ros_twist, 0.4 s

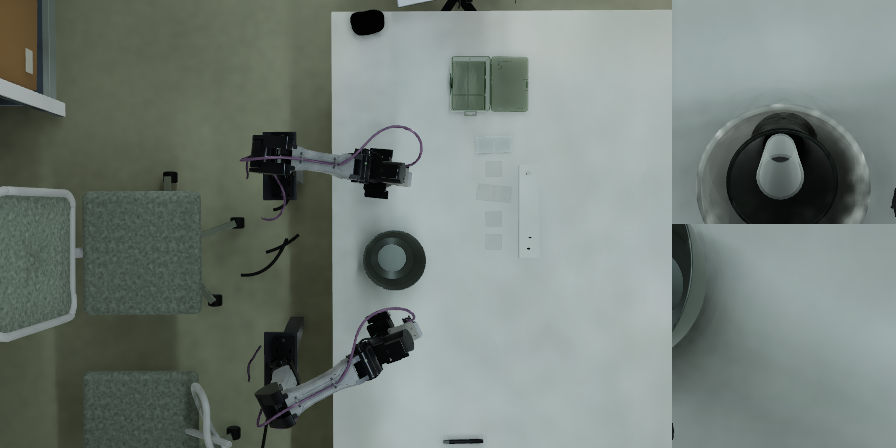R 321 -158 202, 36 17 -92, 43 -90 0, 89. L 305 275 97, 34 -4 -94, -12 -99 0, 89. Camera 173 176 1987, -1 -2 -100, 100 0 -1

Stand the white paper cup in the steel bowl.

right_twist: {linear: {x: 0.000, y: 0.000, z: 0.000}, angular: {x: 0.00, y: 0.00, z: 0.00}}
right_gripper: {position: 0.090}
left_twist: {linear: {x: 0.000, y: 0.000, z: 0.001}, angular: {x: 0.00, y: 0.00, z: 0.00}}
left_gripper: {position: 0.090}
